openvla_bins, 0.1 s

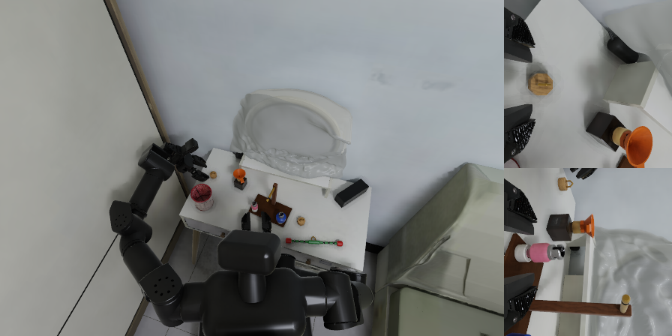R 15 195 1238, -6 -79 61, 100 -6 2, 48. L -214 16 1364, 61 31 73, 25 79 -55, 51. Camera 1175, -2 -57 -82

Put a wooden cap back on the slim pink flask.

128 128 128 128 128 128 147 128 128 128 128 128 128 156
